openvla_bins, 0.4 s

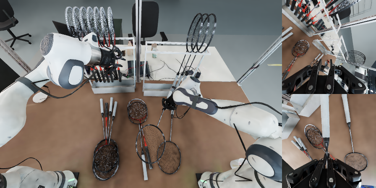R 184 120 984, -40 60 70, 83 56 -1, 8. L -105 -172 668, 51 -7 85, 47 -81 -35, 35. Camera 1116, 3 -58 -81

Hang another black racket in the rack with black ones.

94 70 69 110 95 176 0 136 136 110 90 186 109 99
